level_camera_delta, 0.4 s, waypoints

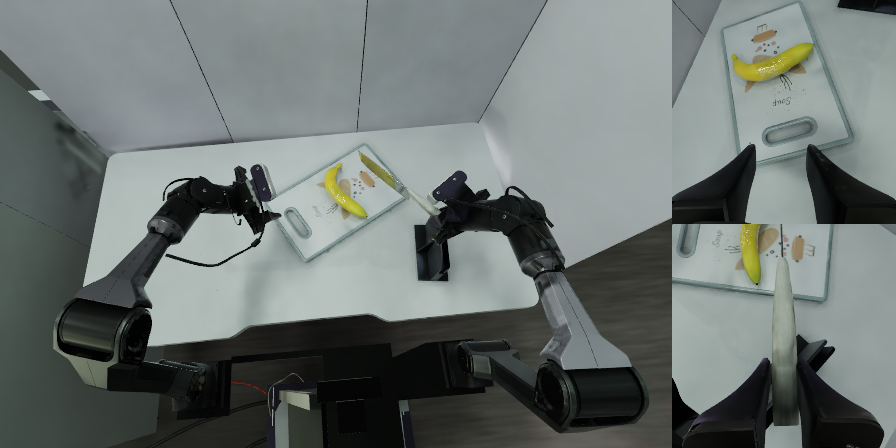R 219 691 316, -30 87 38, 74 -4 68, 19. L -157 720 361, 48 80 36, 35 20 -92, 42. Camera 895, -1 92 40, 100 1 0

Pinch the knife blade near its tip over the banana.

R518489416496566503481 L500500501500498499500
